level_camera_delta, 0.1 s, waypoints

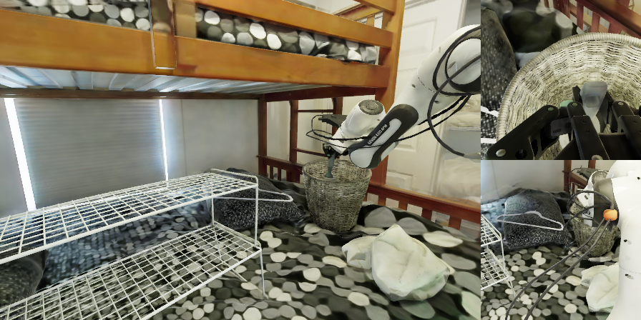R 401 211 1016, -1 61 80, 100 8 -5, 22. Camera 545, 0 21 98, 100 2 0

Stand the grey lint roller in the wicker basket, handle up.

R497574541499498500478
